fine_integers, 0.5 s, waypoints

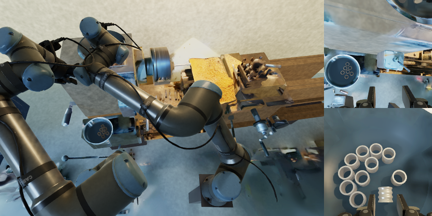R 627 284 1235, 49 12 -86, 23 -97 -1, 33. L 395 348 1305, 31 -19 -93, 28 -92 28, 39. Camera -93 -41 1917, 49 3 -87, 2 -100 -2
62689,28352,123533,-29469,-3452,-7983,3320,39511,34841,130492,28333,4694,4155,3933

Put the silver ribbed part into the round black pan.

63849,28555,121388,-29504,-3463,-7988,3300,39513,34839,130498,28332,4700,4155,4031
